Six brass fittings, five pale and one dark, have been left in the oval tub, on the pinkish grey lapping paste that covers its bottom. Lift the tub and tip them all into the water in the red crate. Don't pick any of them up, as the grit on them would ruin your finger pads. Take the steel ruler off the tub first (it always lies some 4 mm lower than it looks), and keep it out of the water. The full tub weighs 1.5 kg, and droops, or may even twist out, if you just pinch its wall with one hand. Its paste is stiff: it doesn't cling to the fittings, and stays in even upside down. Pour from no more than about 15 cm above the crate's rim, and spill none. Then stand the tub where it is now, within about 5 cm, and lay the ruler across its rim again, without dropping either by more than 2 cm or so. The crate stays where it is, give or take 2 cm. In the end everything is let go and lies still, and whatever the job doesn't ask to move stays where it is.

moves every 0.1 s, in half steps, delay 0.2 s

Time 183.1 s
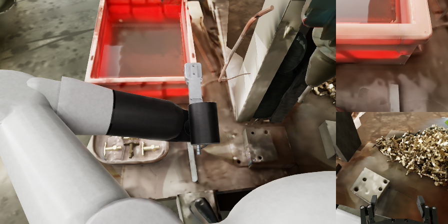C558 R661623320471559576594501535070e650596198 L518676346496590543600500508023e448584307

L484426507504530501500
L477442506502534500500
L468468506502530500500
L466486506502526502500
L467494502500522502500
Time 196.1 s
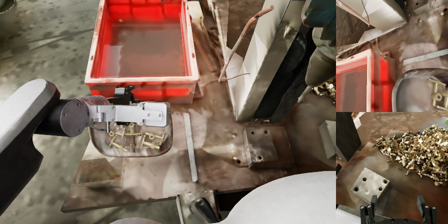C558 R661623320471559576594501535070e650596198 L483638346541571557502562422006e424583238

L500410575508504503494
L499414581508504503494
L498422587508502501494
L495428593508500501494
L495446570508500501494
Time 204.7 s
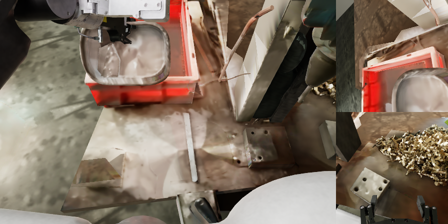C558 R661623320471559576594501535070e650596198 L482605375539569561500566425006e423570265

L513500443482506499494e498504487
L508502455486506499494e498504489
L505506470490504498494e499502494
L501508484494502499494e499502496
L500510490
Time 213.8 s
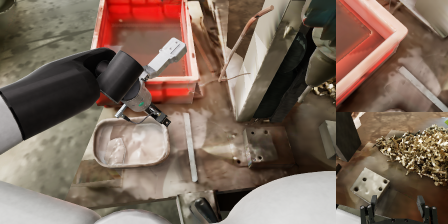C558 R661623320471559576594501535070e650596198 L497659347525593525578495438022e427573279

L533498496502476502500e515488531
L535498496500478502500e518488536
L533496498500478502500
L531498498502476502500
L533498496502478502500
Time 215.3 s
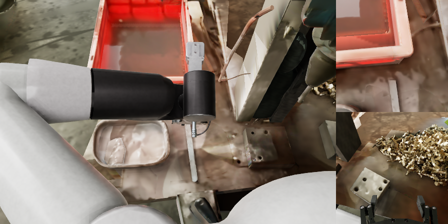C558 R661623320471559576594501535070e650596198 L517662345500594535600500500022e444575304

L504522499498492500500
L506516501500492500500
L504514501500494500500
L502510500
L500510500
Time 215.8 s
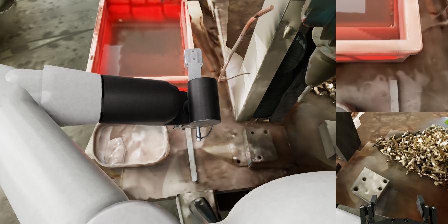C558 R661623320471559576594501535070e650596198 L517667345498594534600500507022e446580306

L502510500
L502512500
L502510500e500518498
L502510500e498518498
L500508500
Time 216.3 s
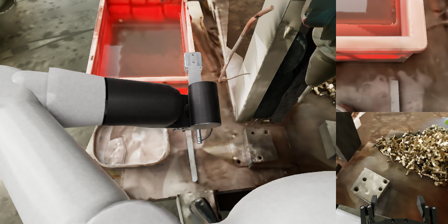C558 R661623320471559576594501535070e650596198 L517670345497594534600500508022e447581307

L500506502
L502506502
L502508500
L502508500
L502508500
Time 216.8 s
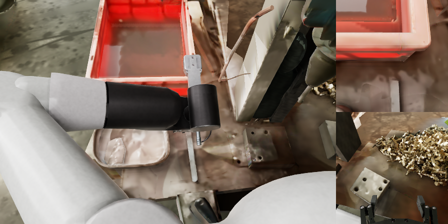C558 R661623320471559576594501535070e650596198 L517672345497594534600500508022e447584307

L502508500
L502508500
L502508500
L502506500
Le498512498
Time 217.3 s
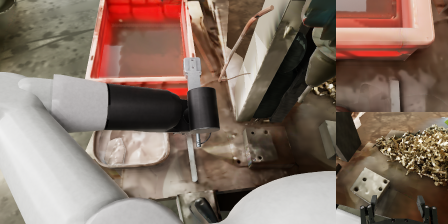C558 R661623320471559576594501535070e650596198 L517674345497594534600500508022e447585307

Le499510496
hold
L497496504
L497496504
L500496502
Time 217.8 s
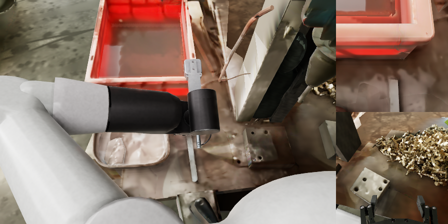C558 R661623320471559576594501535070e650596198 L518675344497594534600500508022e447586307

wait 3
L500502500
L500504500
L500506500
L500508500
L500508498
L500508498
L502510498
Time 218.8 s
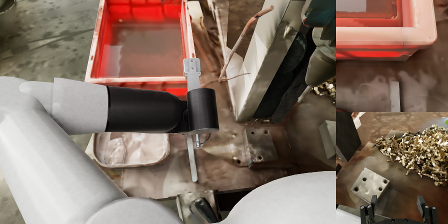C558 R661623320471559576594501535070e650596198 L517675345497594534600500508022e447586306

L503510496
L503510496
L503508496
L500508498
L500510498
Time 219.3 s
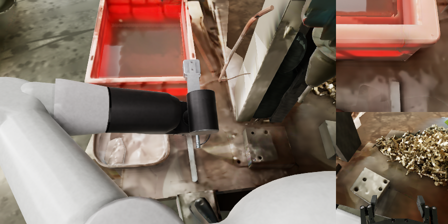C558 R661623320471559576594501535070e650596198 L517676345497594534600500508022e447587306

L501510496
L503510496
L503510496
L500500500
L500500500500500500500
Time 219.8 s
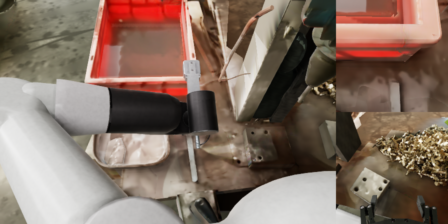C558 R661623320471559576594501535070e650596198 L517677346497594535600500508022e447587307

L500500500
hold
hold
hold
L500500498500500500477
L500500498500500500477
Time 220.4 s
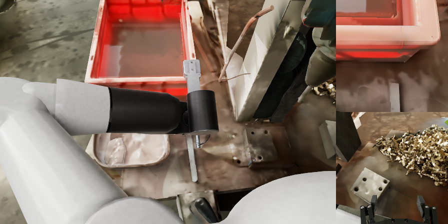C558 R661623320471559576594501535070e650596198 L517677346497594535600500508022e447587307

L500500500500500500485
L500500500500500500485
L500500500500500500485
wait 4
L500490502
L500482502
L501458504500504500490
L503440507500506500490
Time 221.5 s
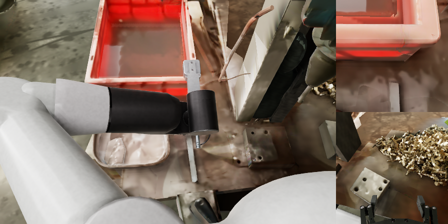C558 R661623320471559576594501535070e650596198 L517676345497594534600500508015e447586306

L496430511502506498490
L488430508
L479456506
L475480505502498500490
L471492501
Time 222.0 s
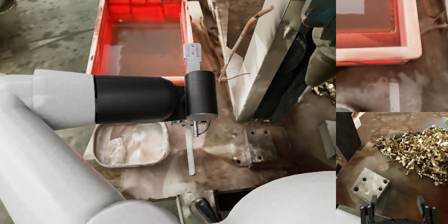C558 R661623320471559576594501535070e650596198 L515663346498594534600500505015e443580304

L472492499500496500490
L476494498
L478496498500498498490
L474498497500498498490
L470498498500496500490
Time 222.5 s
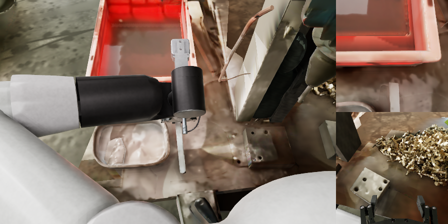C558 R661623320471559576594501535070e650596198 L508661346497594534600500507015e438579298

L472498499500496500490
L476498500
L476498498500496500490
L474498497
L472498499500496500490
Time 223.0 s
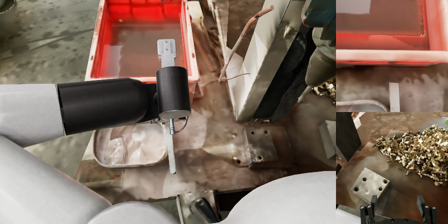C558 R661623320471559576594501535070e650596198 L501660345496594534600500510015e434578292

L472498499
L476498498502496498490
L474498497
L472500497500496500490
L472498499
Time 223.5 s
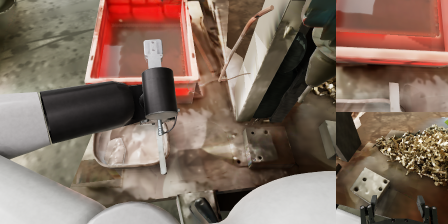C558 R661623320471559576594501535070e650596198 L494660345495594534599500513015e430578286

L474498499500496500490
L474498499
L476500500500498500490
L478500500500496500490
L482500499
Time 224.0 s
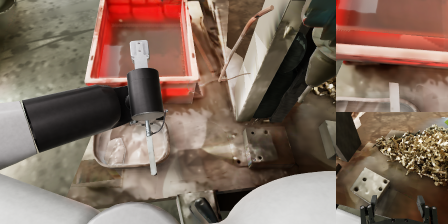C558 R661623320471559576594501535070e650596198 L487660344494594534599501516015e428577281

L482500501
L484500501500498498490
L484500501
L486500501
L488500500500498500490
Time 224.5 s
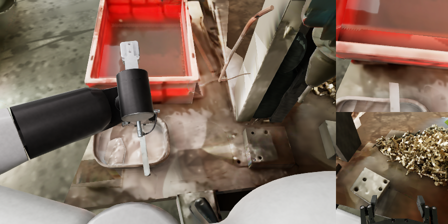C558 R661623320471559576594501535070e650596198 L483660344494594534598500518015e426577276

L492498501
L494502501
L496506501
L498508502
L498510500
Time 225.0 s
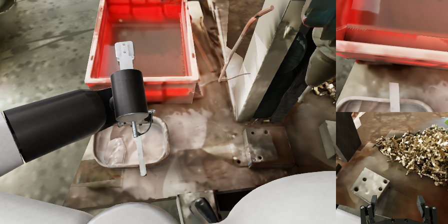C558 R661623320471559576594501535070e650596198 L480661344493594534598500519015e425577274

L498510500
L498510500
L496510499
L496510499500498500490
L496510499
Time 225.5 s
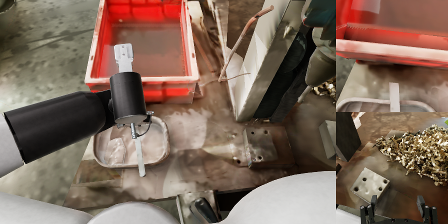C558 R661623320471559576594501535070e650596198 L480663344493594534598500519015e425577274

L498510500
L498510500
L500508500
L500504500
hold
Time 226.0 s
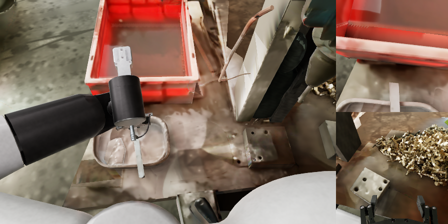C558 R661623320471559576594501535070e650596198 L478665344493594534598500520015e425578274

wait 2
L502500500500500500515
L502500500500500500515
L502492500500500500513
L500484500
L493462503500506500500
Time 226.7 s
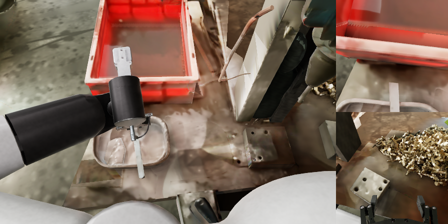C558 R661623320471559576594501535070e650596198 L479665343493594534598500520027e425578274

L485446503500510500500
L474442509502518498500
L466446510504524499500
L457450510504524501500
L460452509502526500500
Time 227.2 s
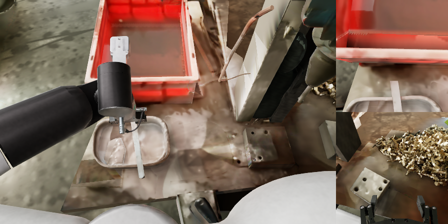C558 R661623320471559576594501535070e650596198 L476656343497594533600500508029e424576268

L468460510502520498500
L474470509504512499500
L485482505502506500500
L493492503
L499494504
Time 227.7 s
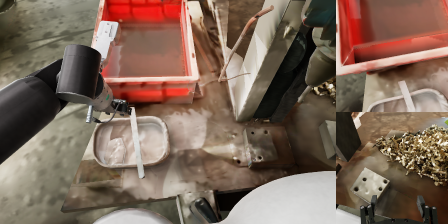C558 R661623320471559576594501535070e650596198 L468647344504594533599500489029e422576258

L499496504
L499496504
L499496504
L500496502
hold
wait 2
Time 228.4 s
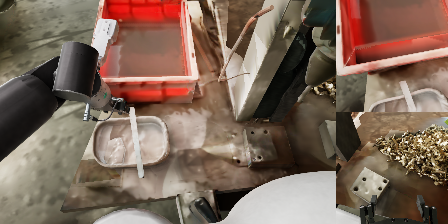C558 R661623320471559576594501535070e650596198 L468646344504594534599500489029e422576258

hold
hold
hold
hold
hold
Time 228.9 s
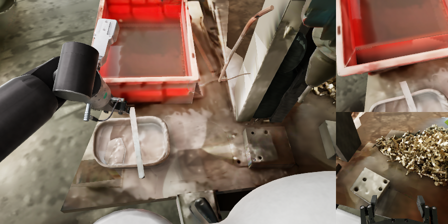C558 R661623320471559576594501535070e650596198 L468646345504594534599500489029e422576258

hold
hold
hold
hold
hold
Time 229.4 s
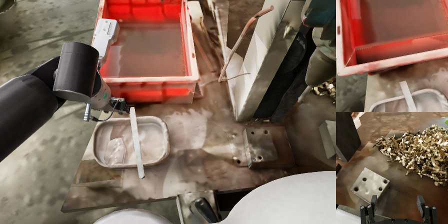C558 R661623320471559576594501535070e650596198 L468646345504594534599500489029e422576258

done
